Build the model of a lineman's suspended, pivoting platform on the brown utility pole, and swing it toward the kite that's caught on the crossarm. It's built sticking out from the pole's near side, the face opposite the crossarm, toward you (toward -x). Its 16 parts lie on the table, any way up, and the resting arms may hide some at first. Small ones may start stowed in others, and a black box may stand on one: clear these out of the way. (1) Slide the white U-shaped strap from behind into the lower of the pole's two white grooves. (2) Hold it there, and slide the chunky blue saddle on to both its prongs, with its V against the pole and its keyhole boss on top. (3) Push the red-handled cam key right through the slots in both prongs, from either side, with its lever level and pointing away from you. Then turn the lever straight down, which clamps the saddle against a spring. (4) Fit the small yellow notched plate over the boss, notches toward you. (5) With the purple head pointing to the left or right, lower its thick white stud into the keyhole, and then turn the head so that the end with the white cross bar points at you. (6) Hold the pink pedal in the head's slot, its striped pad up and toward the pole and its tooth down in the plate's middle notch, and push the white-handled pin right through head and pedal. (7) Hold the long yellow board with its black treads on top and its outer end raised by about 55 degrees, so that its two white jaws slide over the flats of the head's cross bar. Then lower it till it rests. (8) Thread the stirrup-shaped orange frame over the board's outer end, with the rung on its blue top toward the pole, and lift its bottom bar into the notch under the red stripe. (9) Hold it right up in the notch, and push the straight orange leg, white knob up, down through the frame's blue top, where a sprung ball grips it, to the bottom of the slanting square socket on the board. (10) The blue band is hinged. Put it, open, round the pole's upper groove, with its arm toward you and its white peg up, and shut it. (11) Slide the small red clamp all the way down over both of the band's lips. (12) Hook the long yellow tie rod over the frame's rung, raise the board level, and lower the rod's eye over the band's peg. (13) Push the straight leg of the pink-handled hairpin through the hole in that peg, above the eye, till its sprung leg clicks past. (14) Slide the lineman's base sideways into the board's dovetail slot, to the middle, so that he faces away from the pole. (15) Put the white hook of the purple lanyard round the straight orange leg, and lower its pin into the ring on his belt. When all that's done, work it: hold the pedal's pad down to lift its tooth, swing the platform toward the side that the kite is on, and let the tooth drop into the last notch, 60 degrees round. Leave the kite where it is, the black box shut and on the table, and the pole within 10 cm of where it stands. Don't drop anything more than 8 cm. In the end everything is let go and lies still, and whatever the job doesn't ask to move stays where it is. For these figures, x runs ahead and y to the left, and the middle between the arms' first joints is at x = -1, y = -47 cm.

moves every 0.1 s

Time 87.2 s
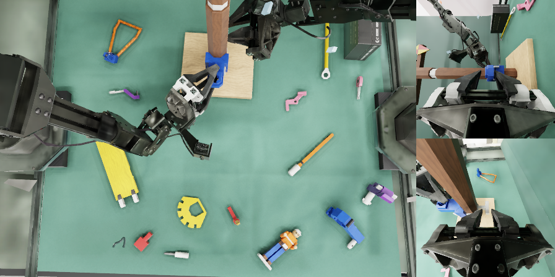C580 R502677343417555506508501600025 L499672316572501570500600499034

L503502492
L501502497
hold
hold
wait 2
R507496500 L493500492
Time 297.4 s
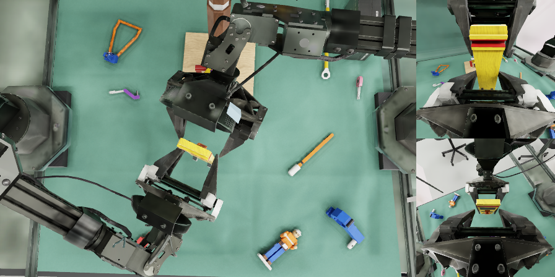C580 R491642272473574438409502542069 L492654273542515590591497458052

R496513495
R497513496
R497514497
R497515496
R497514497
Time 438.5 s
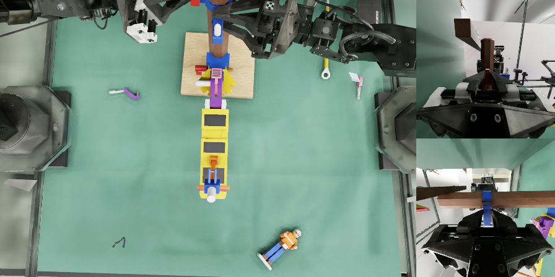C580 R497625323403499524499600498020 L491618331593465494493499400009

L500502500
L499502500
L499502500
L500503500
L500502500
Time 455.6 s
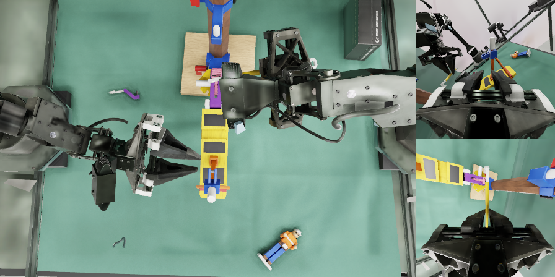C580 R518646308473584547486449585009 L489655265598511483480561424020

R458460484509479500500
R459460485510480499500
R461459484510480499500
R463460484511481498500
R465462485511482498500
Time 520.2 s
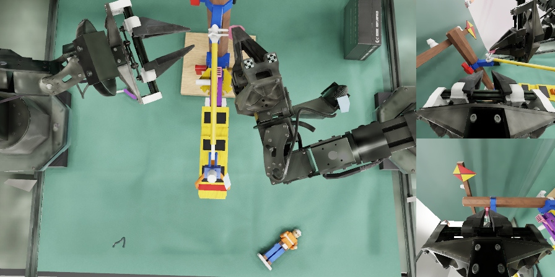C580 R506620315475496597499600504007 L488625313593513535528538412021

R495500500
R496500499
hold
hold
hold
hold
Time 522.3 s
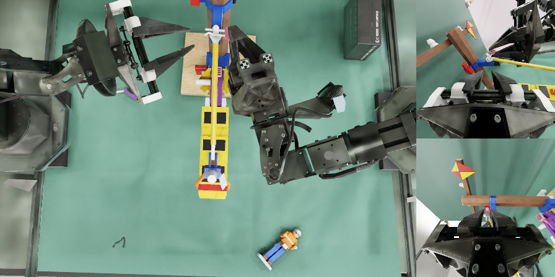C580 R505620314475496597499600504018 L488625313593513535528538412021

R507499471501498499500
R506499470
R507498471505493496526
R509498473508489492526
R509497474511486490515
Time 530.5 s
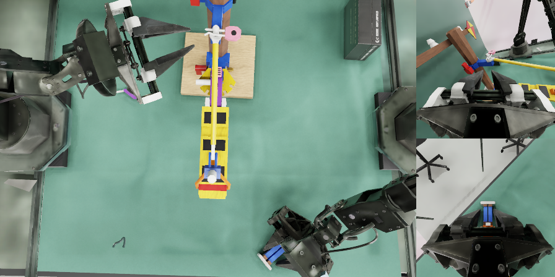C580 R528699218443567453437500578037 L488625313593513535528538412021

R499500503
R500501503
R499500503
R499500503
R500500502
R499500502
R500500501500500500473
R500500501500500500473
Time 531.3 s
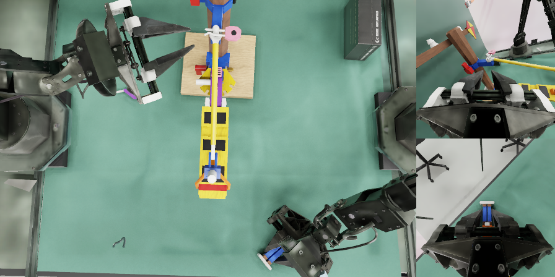C580 R527699218443568454437500578024 L488625313593513535528538412021

R500500500500500500485
R501500499500500500488
R501500499500500500488
R501500499500500500488
hold
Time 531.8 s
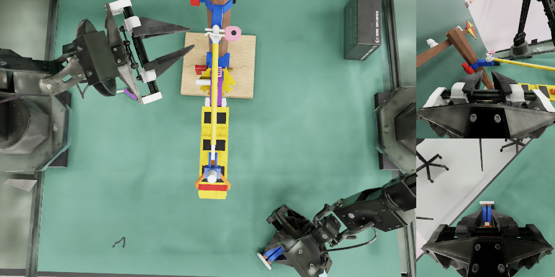C580 R527699219442568454438500578023 L488625313593513535528538412021

hold
R501501499
hold
R501491499
R501481499
R503468503503497499490
R505458505506495498490
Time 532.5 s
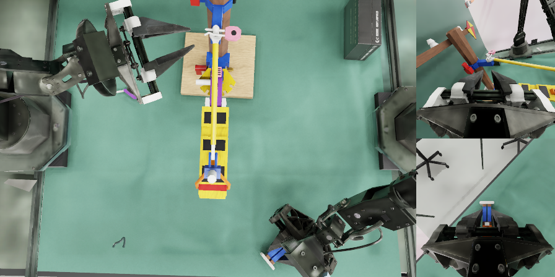C580 R529694220446571455437500577023 L488625313593513535528538412021

R499460508512495500490
R493472506509494501490
R491475506509493499490
R492475507509493496490
R491471510510494494490
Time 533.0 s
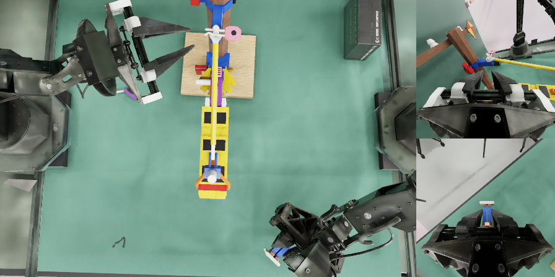C580 R529686224453581464427487568023 L488625313593513535528538412021

R492471511511494495490
R493475511513493496490
R493476512513493497490
R493477512514492497490
R492478513514493498490
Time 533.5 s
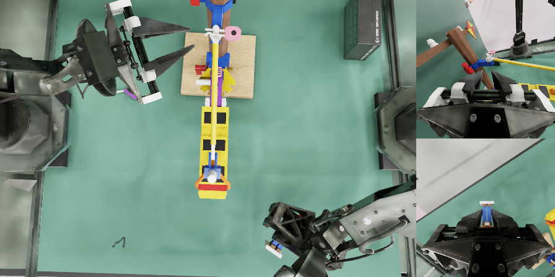C580 R529679230465591478418481555023 L488625313593513535528538412021

R493480512514492497490
R493482512514492497490
R494486512515492496490
R494489513515492496490
R494490512515492496490
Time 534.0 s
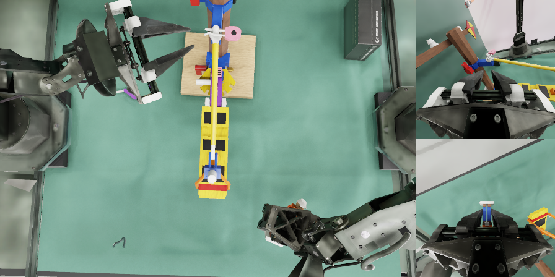C580 R528674236473596496410477538023 L488625313593513535528538412021

R495493512515492497490
R495494512515492497490
R496495510515492496490
R496496510515492496490
R496498509515491496490
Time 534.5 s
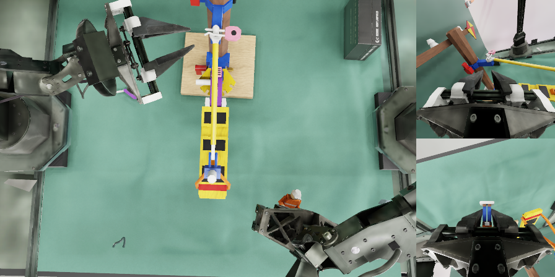C580 R528674243480597516405477521023 L488625313593513535528538412021

R496499510515491496490
R496500510515491496490
R496501510516491496490
R495503511516491497490
R496504511516491497490
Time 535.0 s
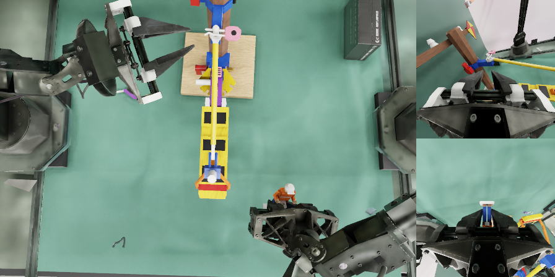C580 R527676249484592536402482502023 L488625313593513535528538412021

R496506511516491496490
R496507511515491496490
R496508511515491496490
R496509511516491496490
R496511511516491496490
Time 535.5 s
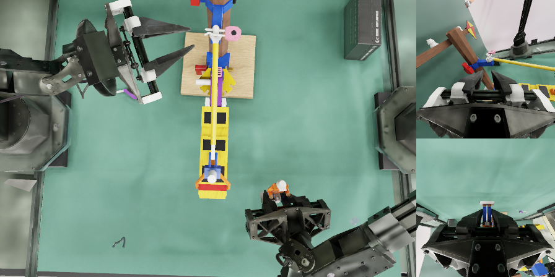C580 R526681254484583554401490486023 L488625313593513535528538412021

R497513511516491496490
R498515511514492496490
R499515510512494497490
R500513507510495498490
R500510504507496499490
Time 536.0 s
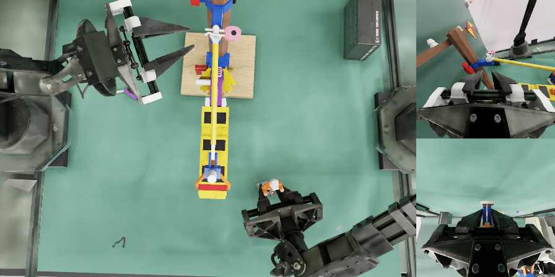C580 R525688258482574565403498476023 L488625313593513535528538412021

R501509503504497499490
R501508502503498500490
R501508502
R501508501
R501507501503499500490
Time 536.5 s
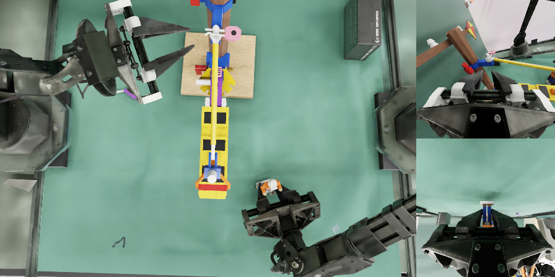C580 R525692259481572567403499474023 L488625313593513535528538412021

R500504501
hold
hold
hold
hold
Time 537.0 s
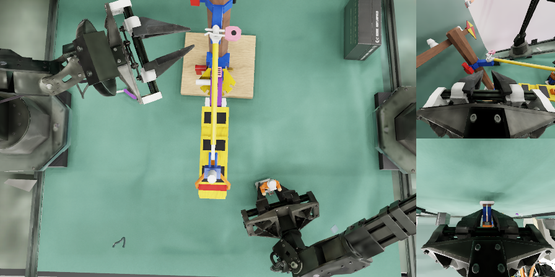C580 R525693259481571568404500473023 L488625313593513535528538412021

hold
hold
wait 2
R500502500
R500504500
R499505500
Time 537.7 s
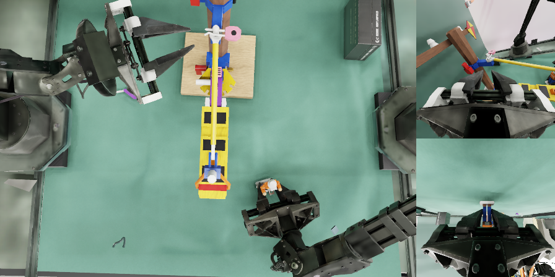C580 R526693259481570568404500473023 L488625313593513535528538412021

R500506500
R500505500
R499504500
R499503500
R499503500
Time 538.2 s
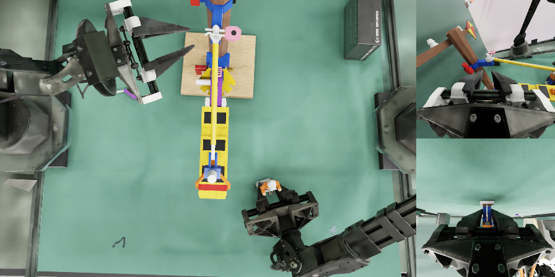C580 R526695259481570568404500473023 L488625313593513535528538412021

R500503500
R499503500
hold
hold
hold
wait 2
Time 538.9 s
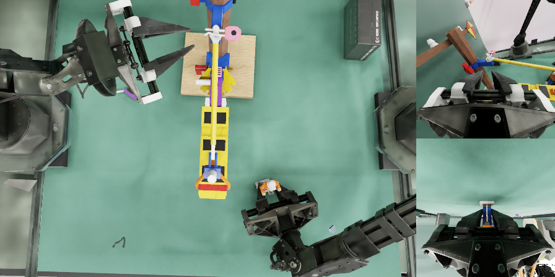C580 R525696259481570568404500473023 L488625313593513535528538412021

R500500500500501500516
R500501500499501499516
R500500500499500500512
hold
hold
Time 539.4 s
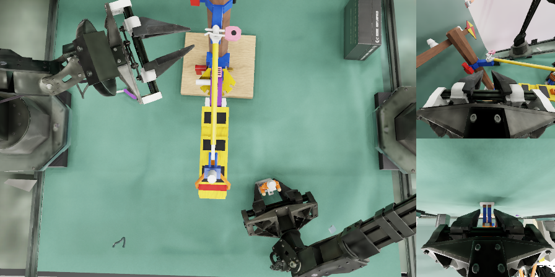C580 R526696259481571568404500473038 L488625313593513535528538412021

hold
hold
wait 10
R502493492
R503484485
R505480478498500500500
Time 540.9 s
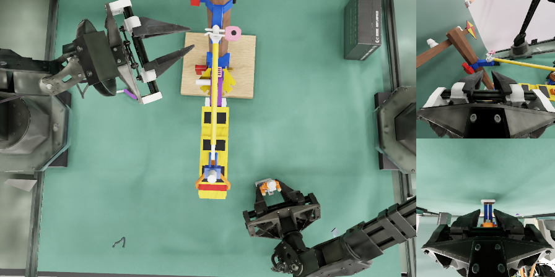C580 R527693258482570569403500474038 L488625313593513535528538412021

R505479473497499501500
R505484475492499503500
R505489478489499504500
R504494483486499505500
R505499488486500504500
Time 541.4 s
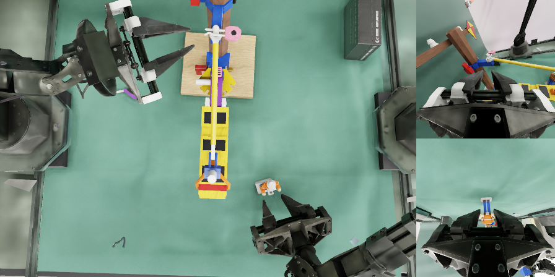C580 R529688249478578558404492473038 L488625313593513535528538412021

R507501491485500504500
R507502492485501504500
R507503493485502504500
R507503494484503504500
R507503496483504504500
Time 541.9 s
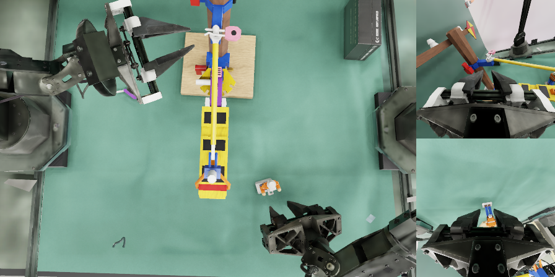C580 R532688246473588539405480478038 L488625313593513535528538412021

R507503496483504504500
R507503497483505504500
R507504497482506504500
R507503498482507504500
R507504498482507504500
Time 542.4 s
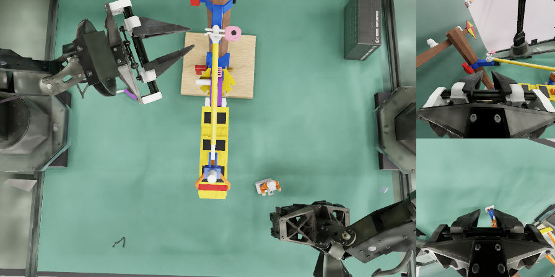C580 R535688245468593517405469491038 L488625313593513535528538412021

R507504499483508504500
R507504500483508504500
R507503500483508504495
R507504500483509504495
R506504501483509503500
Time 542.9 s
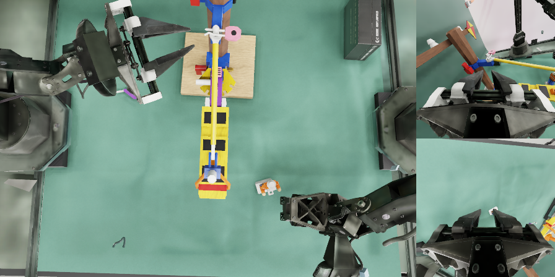C580 R538688245462593497408463510033 L488625313593513535528538412021

R506505501484509503500
R505505502485510503500
R505505502485510503500
R504505503485510502500
R504504504485510502500
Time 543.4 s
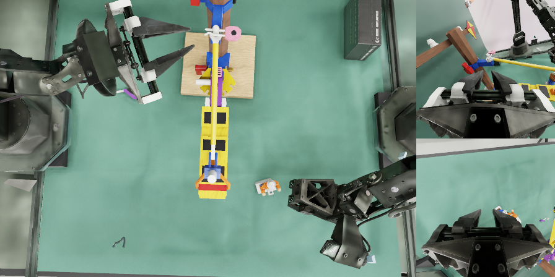C580 R541688246456588482412462530033 L488625313593513535528538412021

R504504504486510503500
R504504504486511503500
R506504504485511502500
R507504505485512502500
R504504507485513502500
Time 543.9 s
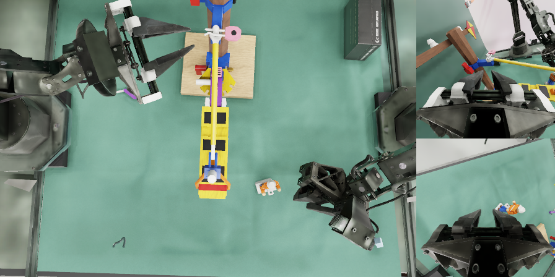C580 R543688248448580471420466550033 L488625313593513535528538412021

R501505508485513503500
R498506509486513503500
R495506509486511503500
R496506509488510504500
R498506508488511504500
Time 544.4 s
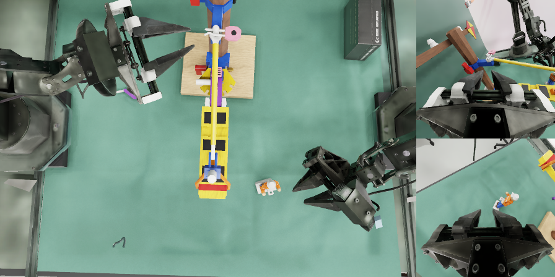C580 R542687252436569466434474570033 L488625313593513535528538412021

R499508509487513503500
R497508511487514503500
R495508512487514503500
R495509512486514503500
R493508512486515504500
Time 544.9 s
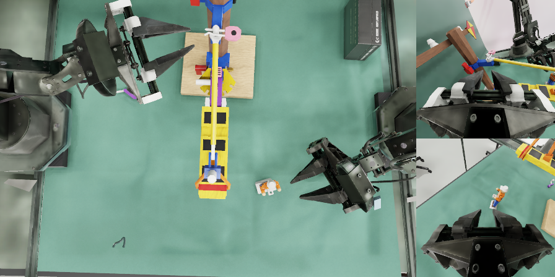C580 R540687255424556466450485585033 L488625313593513535528538412021

R492508512486516505500
R491508510488514505500
R492508509491511505500
R494509506493508504500
R495509504494507503500
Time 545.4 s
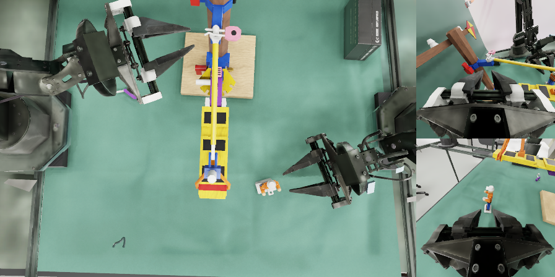C580 R535687259414542472467496594033 L488625313593513535528538412021

R495508502496505502500
R495508501497505502500
R495507501497504501500
R496506499
R498506499
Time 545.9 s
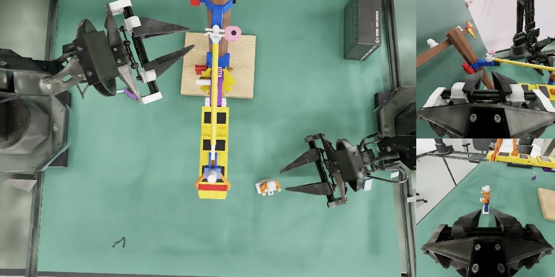C580 R534688260411538475473499596033 L488625313593513535528539412021

R498505499
R499506499
R499505499
R499504498
R499502499
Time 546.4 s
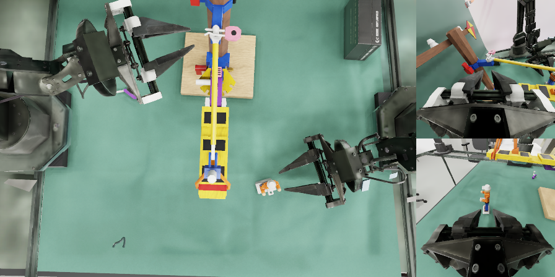C580 R534689260411539475473499596033 L488625313593513535528539412021

hold
hold
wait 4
R495503500
R488504498
R485505498
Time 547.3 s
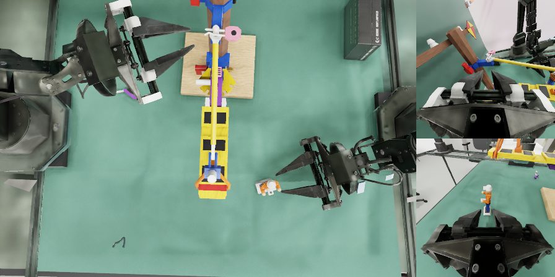C580 R531690258411539475472499596033 L488625313593513535528539412021

R485505500
R489505500
R491504501
R492503501
R492504501
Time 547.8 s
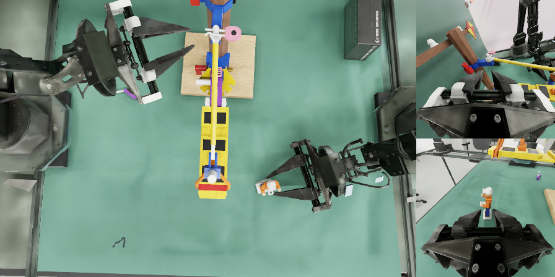C580 R527691257411539475472499596033 L488625313593513535528539412021

R493503501
R493502501
R493503501
R494501502500501500491
R497500502500501500491
